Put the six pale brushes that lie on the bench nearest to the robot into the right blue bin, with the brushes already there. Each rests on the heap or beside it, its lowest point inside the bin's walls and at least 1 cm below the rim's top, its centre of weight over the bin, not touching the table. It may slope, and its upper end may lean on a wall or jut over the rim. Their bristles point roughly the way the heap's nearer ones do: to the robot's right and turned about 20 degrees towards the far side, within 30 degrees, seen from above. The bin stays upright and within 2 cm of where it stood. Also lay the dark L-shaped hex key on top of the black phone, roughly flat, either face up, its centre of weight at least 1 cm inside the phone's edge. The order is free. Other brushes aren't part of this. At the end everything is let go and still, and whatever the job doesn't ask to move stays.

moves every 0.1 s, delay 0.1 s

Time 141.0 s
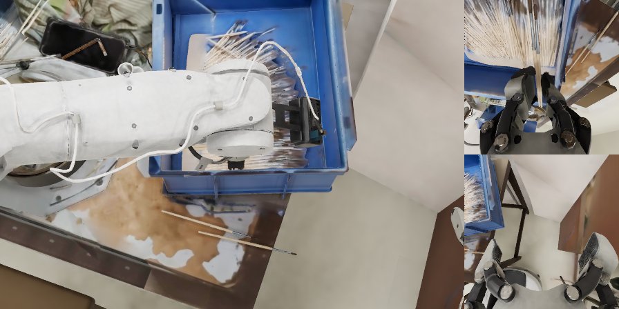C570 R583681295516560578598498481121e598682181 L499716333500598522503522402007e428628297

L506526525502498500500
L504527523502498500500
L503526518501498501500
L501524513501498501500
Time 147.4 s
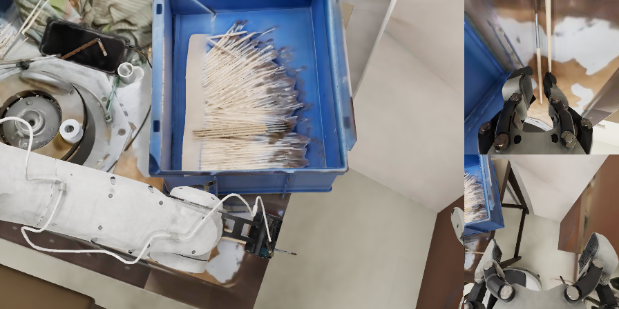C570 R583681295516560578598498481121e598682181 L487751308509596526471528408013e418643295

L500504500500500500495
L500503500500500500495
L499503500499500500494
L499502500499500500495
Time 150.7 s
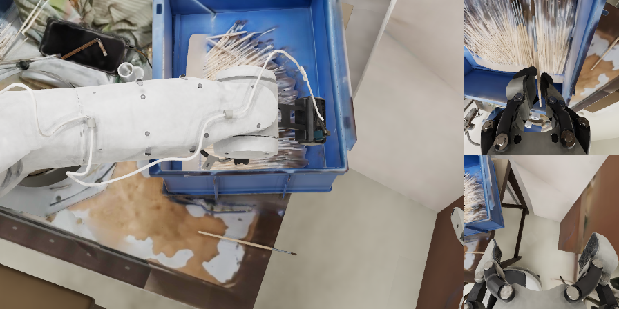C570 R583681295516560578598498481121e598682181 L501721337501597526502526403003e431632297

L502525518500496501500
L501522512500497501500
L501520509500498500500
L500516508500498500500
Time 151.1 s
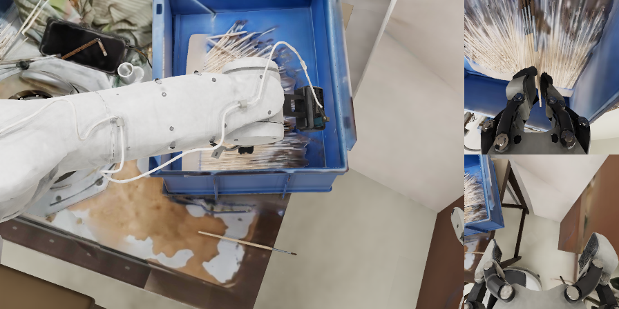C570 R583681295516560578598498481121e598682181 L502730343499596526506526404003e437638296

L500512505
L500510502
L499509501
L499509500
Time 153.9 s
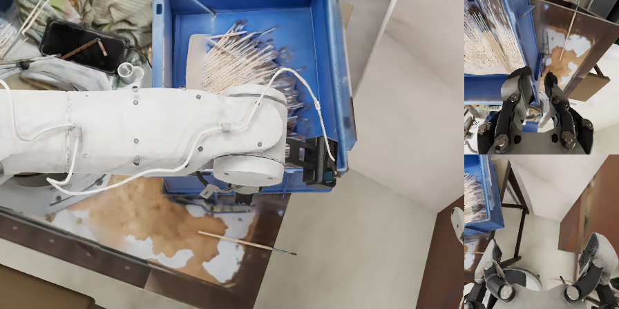C570 R583681295516560578598498481121e598682181 L502713312501599511489511401017e428627297

L498528480497504501500
L498533481497504501500
L498535483496504501500
L498536486496504500500
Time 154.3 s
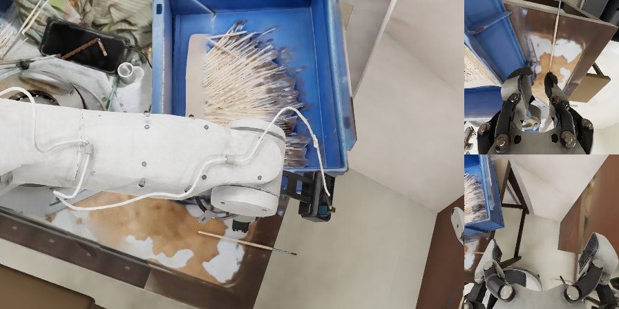C570 R583681295516560578598498481121e598682181 L502725305501600507482507402017e429631297

L497536488497503500500
L497533490497503501500
L498529491497503501500
L499524494498502501500
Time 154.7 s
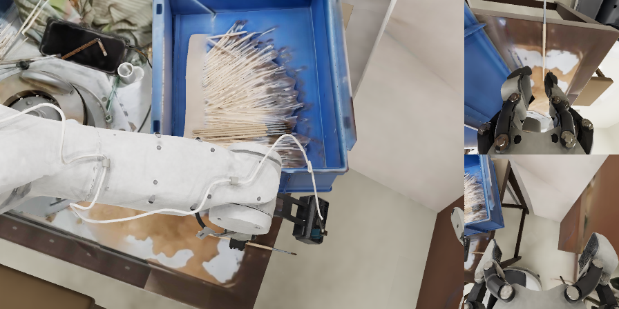C570 R583681295516560578598498481121e598682181 L501739301501600503478504403017e431637297

L499519495498502501500
L499514497
L499511498e499511498
L500510499e499511498
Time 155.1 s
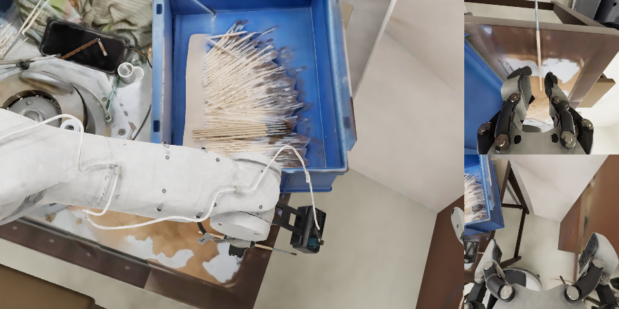C570 R583681295516560578598498481121e598682181 L501745300501600502475502403017e433641296

L500508498
L500506499
L501506499
L500506500
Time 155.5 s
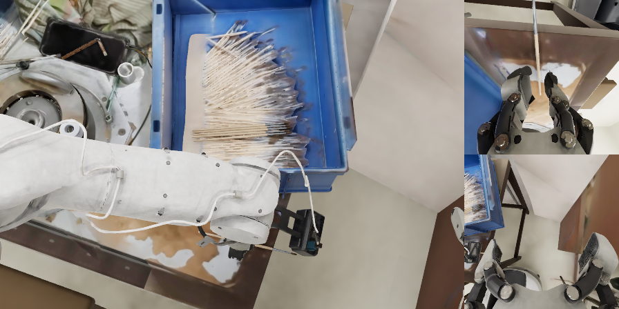C570 R583681295516560578598498481121e598682181 L501748299501600502476502403017e433644296

L500506500
L500505500
L500503499
hold
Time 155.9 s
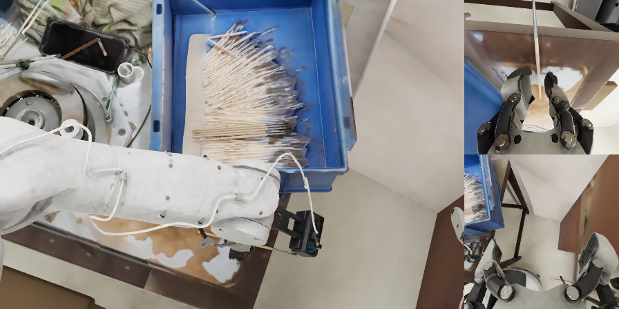C570 R583681295516560578598498481121e598682181 L501750299501600501476502403017e434645295

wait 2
L500505500
L500509501
L499509500
L499506500
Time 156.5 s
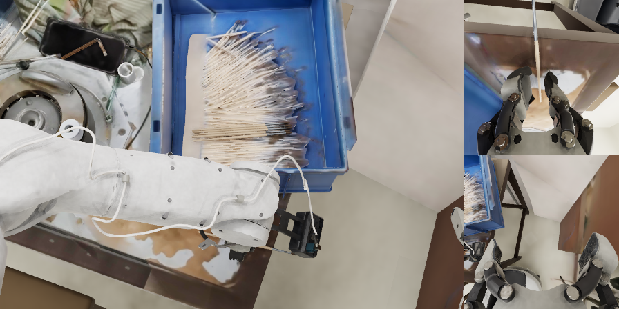C570 R583681295516560578598498481121e598682181 L501752299501600502476502403017e434646295

L500503500500500500494
L500502500500500500494
L499502499500500500492
L499502499500500500493
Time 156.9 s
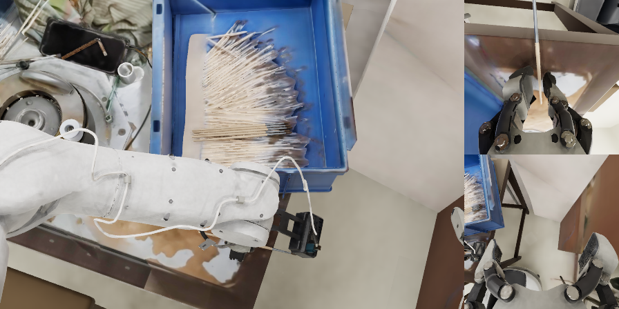C570 R583681295516560578598498481121e598682181 L501753299501600502476502403009e435647295

L499502499500500500495
L499502500
L499502500
L498502500
L498496500
L499490500
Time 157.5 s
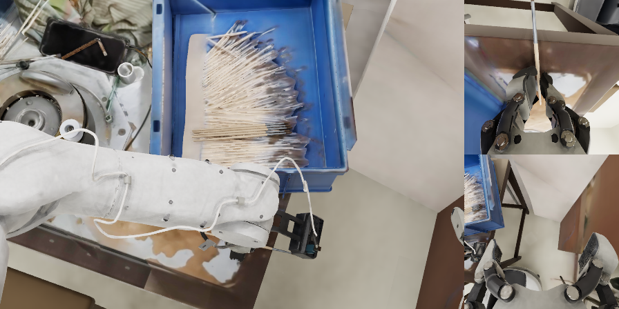C570 R583681295516560578598498481121e598682181 L501753299501600502475502403003e434646295

L500481501
L502476502
L501466507501499499500
L499459512502497499500
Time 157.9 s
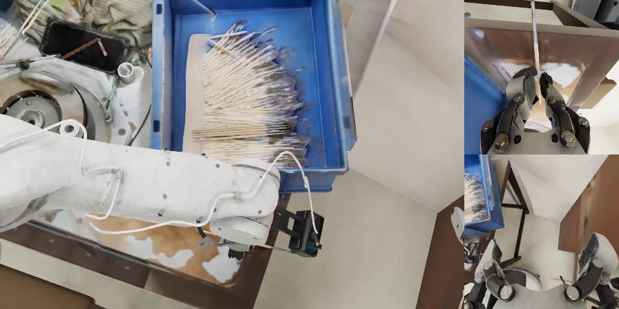C570 R583681295516560578598498481121e598682181 L500744299500600501476501403003e432642296

L499455518503496499500e484483502
L499456519503497499500e486484501
L500465515502497499500
L500472512503498499500
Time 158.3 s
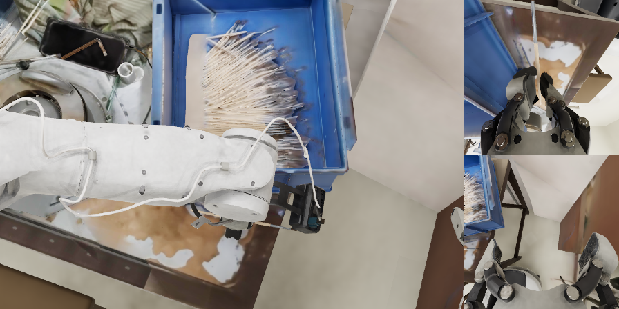C570 R583681295516560578598498481121e598682181 L499728306501600505481505402003e427636297

L500485506
L501493503
L501498501
L501498501
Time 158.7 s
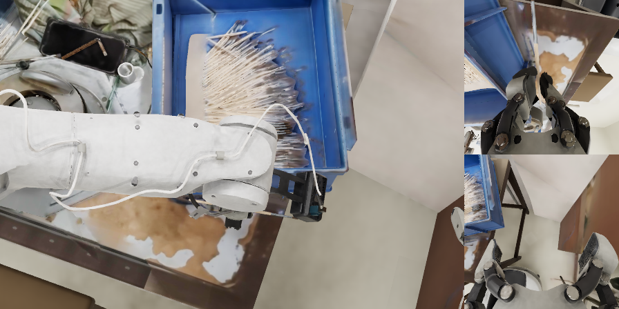C570 R583681295516560578598498481121e598682181 L499725307501600506482506402003e426634297

hold
hold
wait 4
L500489505501498500500
L500478510502497500500
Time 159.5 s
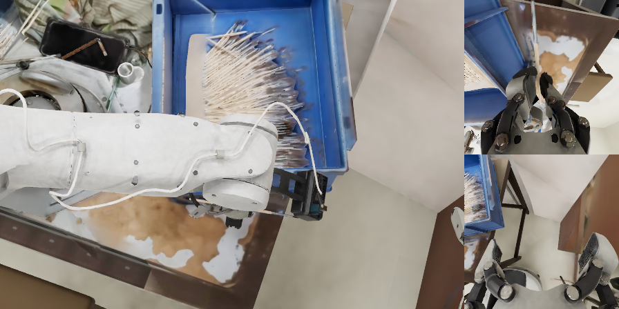C570 R583681295516560578598498481121e598682181 L499723308501600506482506402003e426632297

L501466520505494499500
L501460526506492499500
L501474533506493499500e503479499
L501491537505494499500e507486500
